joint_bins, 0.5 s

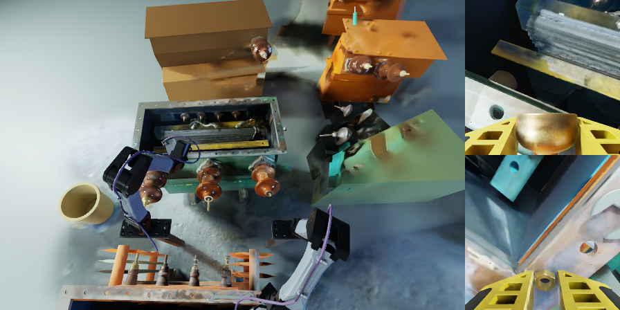R joints 151 97 62 -55 1 22, -250 -182 828, 0 3 -100, 78 63 2, 14. L joints -26 107 42 6 -34 -42, 367 251 767, 63 32 -71, 45 -90 -1, 37. Camera -145 -42 1767, 45 0 -89, 1 -100 1

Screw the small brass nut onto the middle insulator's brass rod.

118 123 149 85 143 106 0 116 86 126 80 133 114 71
